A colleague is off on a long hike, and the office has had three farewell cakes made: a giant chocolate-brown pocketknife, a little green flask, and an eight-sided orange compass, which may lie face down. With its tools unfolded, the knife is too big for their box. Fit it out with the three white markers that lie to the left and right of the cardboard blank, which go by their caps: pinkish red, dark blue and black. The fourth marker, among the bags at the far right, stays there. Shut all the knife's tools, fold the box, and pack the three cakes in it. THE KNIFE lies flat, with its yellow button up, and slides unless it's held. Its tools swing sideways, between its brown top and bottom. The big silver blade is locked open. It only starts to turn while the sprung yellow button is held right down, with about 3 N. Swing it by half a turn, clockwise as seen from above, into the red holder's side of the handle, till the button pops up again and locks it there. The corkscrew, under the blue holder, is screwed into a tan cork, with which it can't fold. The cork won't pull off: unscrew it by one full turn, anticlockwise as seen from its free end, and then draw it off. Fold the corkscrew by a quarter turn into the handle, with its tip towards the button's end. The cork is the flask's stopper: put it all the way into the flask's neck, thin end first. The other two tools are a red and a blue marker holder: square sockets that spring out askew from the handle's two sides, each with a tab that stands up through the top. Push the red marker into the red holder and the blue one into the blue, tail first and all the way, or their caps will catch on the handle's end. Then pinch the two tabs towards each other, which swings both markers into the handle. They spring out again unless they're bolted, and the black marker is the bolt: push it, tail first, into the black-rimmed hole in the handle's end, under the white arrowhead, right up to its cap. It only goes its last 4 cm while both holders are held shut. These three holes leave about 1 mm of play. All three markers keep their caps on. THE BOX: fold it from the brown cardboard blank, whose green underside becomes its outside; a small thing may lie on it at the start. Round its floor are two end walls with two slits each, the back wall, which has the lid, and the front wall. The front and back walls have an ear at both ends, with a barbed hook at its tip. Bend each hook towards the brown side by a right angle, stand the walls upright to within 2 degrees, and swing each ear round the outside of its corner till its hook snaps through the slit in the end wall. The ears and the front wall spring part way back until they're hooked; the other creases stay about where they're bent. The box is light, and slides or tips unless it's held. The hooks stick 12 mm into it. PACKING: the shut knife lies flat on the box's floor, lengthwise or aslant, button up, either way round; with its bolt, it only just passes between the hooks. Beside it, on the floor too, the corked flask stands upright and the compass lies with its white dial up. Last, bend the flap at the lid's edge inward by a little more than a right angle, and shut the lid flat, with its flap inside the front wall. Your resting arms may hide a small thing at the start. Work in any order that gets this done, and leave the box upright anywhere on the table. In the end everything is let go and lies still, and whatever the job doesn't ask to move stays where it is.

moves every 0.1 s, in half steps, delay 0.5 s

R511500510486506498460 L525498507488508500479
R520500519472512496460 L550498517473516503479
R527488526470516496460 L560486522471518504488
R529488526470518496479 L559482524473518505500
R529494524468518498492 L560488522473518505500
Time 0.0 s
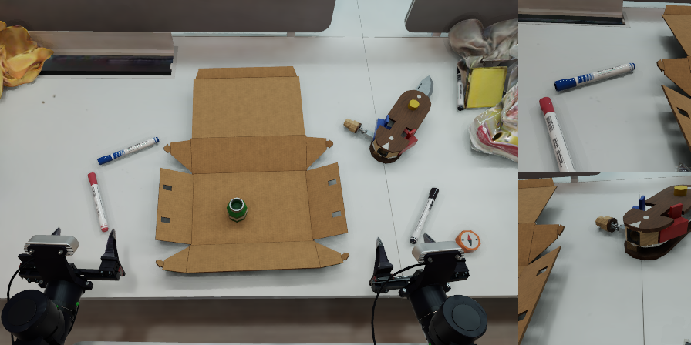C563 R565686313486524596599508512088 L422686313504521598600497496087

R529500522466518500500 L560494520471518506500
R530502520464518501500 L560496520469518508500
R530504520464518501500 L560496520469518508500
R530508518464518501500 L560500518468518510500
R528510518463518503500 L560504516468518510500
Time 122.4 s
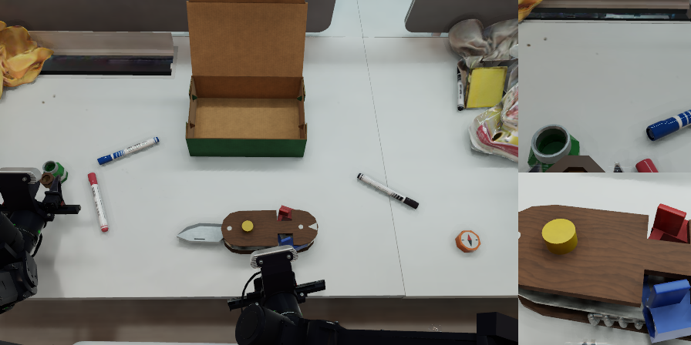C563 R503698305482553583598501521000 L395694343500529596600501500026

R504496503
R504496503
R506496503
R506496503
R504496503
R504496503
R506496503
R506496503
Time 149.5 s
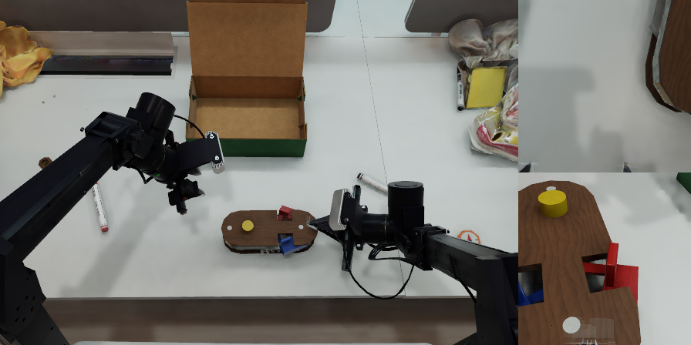C563 R523701323411540521522496598000 L469690339545589513529499404034

R505520493493504493500 L446506511493456509500
R505520493493504493500 L446508509490456511500
R505520493491504495500 L447510507491456509500
R505520493491504495500 L447510507491456509500
R505520493491504495500 L444512509489456509500
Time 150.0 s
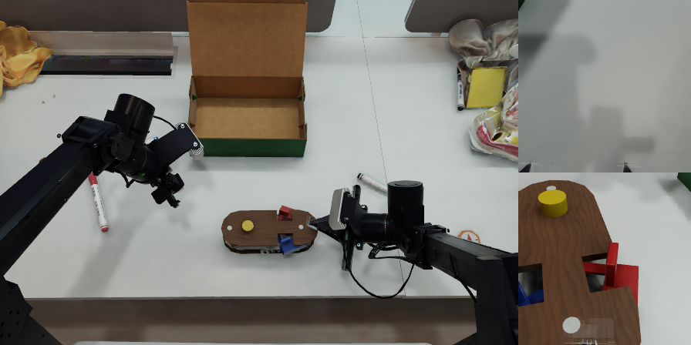C563 R523701323411540521522497598000 L456690341531592522560499420034

R505520493491504493500 L446514509489456507500
R505520493493504493500 L447518507489456507500
R505520493491502495500 L447518505487456506500
R505520493491502495500 L447518507487456504500
R505520493491504493500 L447520507487456504500
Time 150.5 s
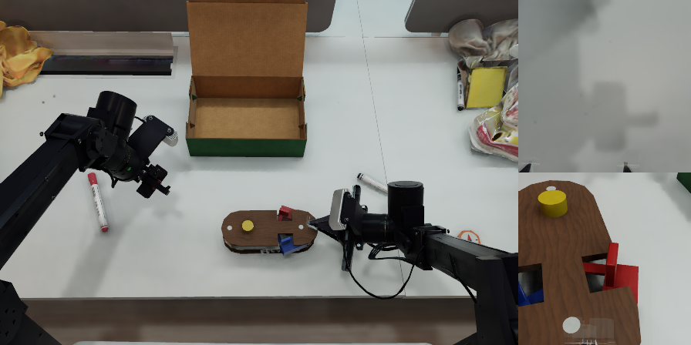C563 R523701323411540521522497598000 L444691342517596524583499445034

R505520493493504493500 L447520505487458504500
R505520493493504493500 L447518505485458504500
R505520493493504493500 L447518505486456502500
R505520493493504493500 L447518503486456502500
R505520493493504493500 L451518502488460500500
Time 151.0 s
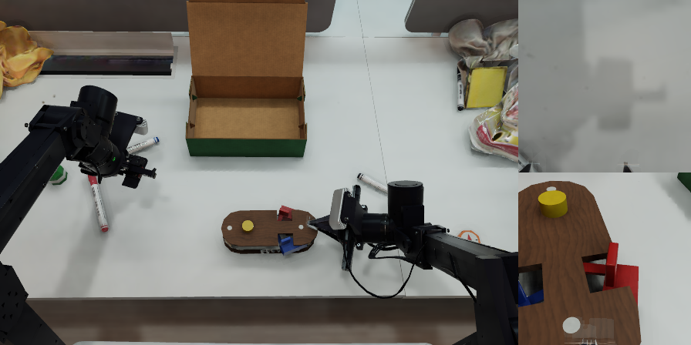C563 R523701323411540521522498598000 L432693343506598519597498477034

R505520493493504493500 L459516503490466501500
R505520493493504493500 L467514502490472501500
R505520493491504493500 L482510502494484501500
R505520493491502493500 L484510500494486499500
R505520493491504493500 L484510502494486499500
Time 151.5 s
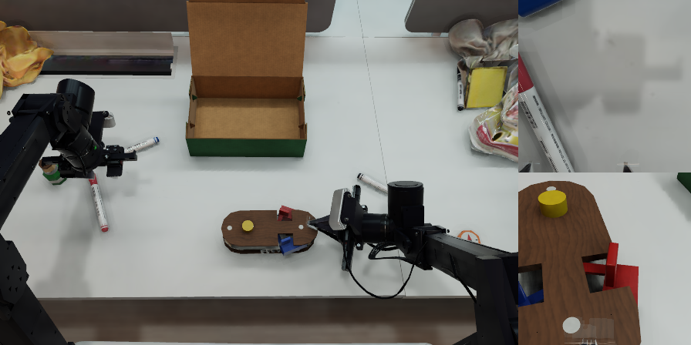C563 R523701323411540521522497598000 L421696345501599511600498507034

R505520493493504495500 L482512502494486499500
R505520493493504495500 L484512500494488499500
R505520493493504493500 L484512500494488499500
R505520493491504493500 L484510500494486499500
R505520493491504493500 L490510499496490499500
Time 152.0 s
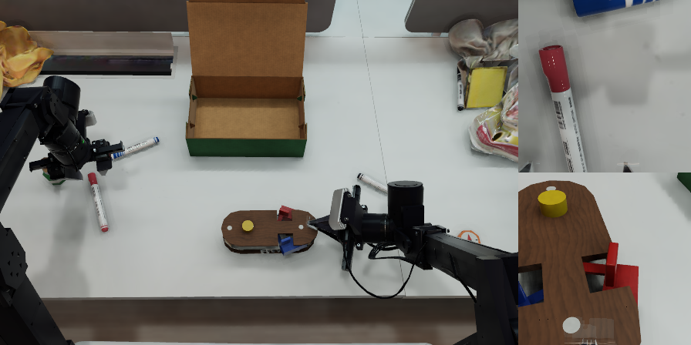C563 R523701323411540521522497598000 L414697345500600506596498526034

R505520493491504493500 L496508499
R505520493491504495500 L500508500
R505520493491502495500 L500508500
R505520493491502493500 L500508500
R505520493491504493500 L500508500
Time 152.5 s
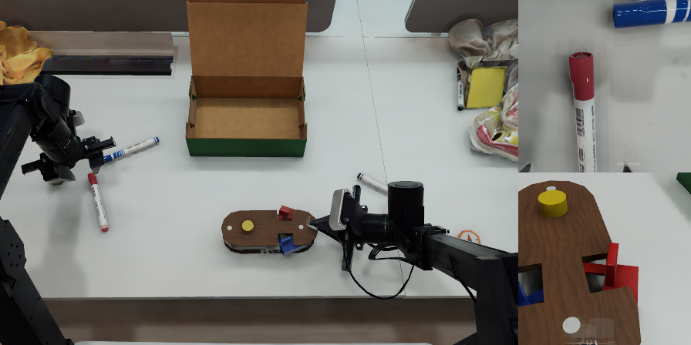C563 R523701323411540521522497598000 L411698346500600503594499535034

R505520493493504493500 L500506500
R505520493493504493500
R505520493493504493500
R505520493493504493500
R505520493493504493500
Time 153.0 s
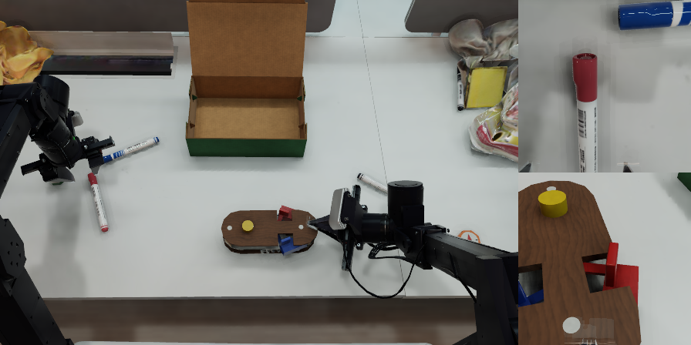C563 R523701323411540521522498598000 L411699346500600503593499536034

R505520493493504493500
R505520493491504493500
R505520493491504495500
R505520493491504495500
R505520493491504493500
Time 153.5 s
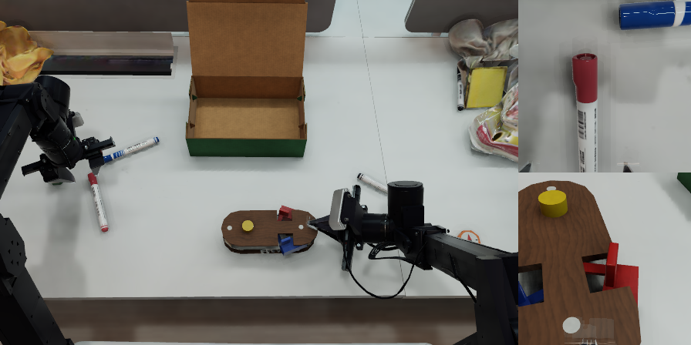C563 R523701323411540521522497598000 L411699346500600502593499536034

R505520493493504493500
R505520493493502493500
R505520493491502493500
R505520491491504495500
R505520493493504495500
R505520493493504495500
R505520493491504493500
R505520493491504493500
R505520493491504495500 L500520498
R505520493491504495500 L500542498
